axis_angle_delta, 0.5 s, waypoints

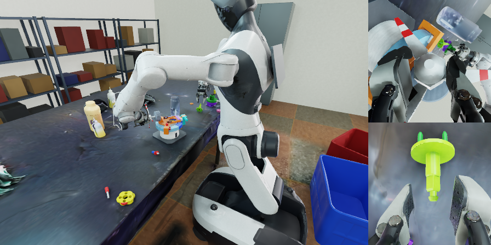R 391 -365 76, -14 45 -88, 96 29 0, 40. L 471 238 159, 26 -78 -57, 55 -37 75, 34. Camera -279 985 684, 46 -75 -47, -85 -53 0

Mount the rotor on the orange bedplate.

right position: 0.0 0.0 0.0; gripper: 4.0
left position: -0.8 -1.0 0.0; rotation: 0.31 0.53 -0.79 0.2; gripper: 0.0
